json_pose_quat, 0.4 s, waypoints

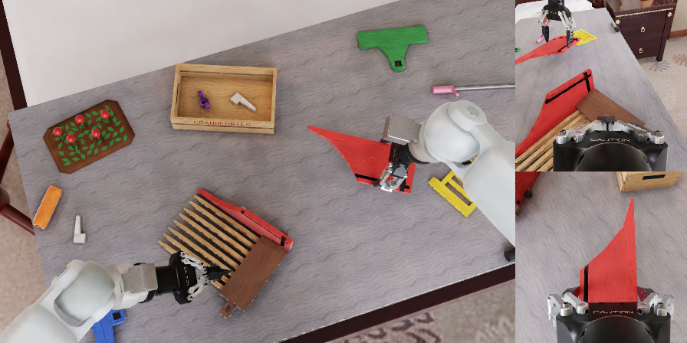R 560 -334 148, 21 23 -95, 88 -47 8, 89. L 415 9 171, 2 -80 -60, -99 5 -11, 0. Camera 164 15 1458, 32 -8 -95, -25 -97 0
{"right": {"position": [0.560, -0.334, 0.148], "rotation": [0.043, -0.842, -0.515, -0.153], "gripper": 0.089}, "left": {"position": [0.415, 0.009, 0.171], "rotation": [0.289, 0.599, -0.666, 0.339], "gripper": 0.000}}

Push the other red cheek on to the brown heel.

{"right": {"position": [0.516, -0.251, 0.200], "rotation": [0.249, -0.844, -0.450, -0.150], "gripper": 0.048}, "left": {"position": [0.418, -0.015, 0.241], "rotation": [0.184, 0.469, -0.808, 0.304], "gripper": 0.026}}
